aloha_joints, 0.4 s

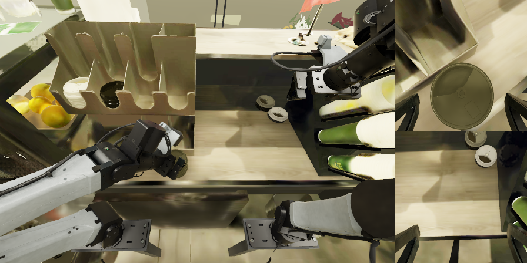R joints -14 77 99 -84 -6 -12, 276 -299 303, 47 -1 -88, -1 -100 0, 98. L joints -39 53 29 -26 -3 -3, 211 89 94, 53 -37 -76, -58 -82 -1, 97. Camera -79 13 568, 65 -2 -76, -1 -100 2
[-0.688, 0.924, 0.505, -0.452, -0.051, -0.047, 0.99, -0.242, 1.349, 1.724, -1.466, -0.105, -0.203, 1.00]

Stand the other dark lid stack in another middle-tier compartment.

[-0.667, 1.024, 0.451, -0.312, -0.026, -0.022, 1.00, -0.242, 1.349, 1.724, -1.466, -0.105, -0.203, 1.00]
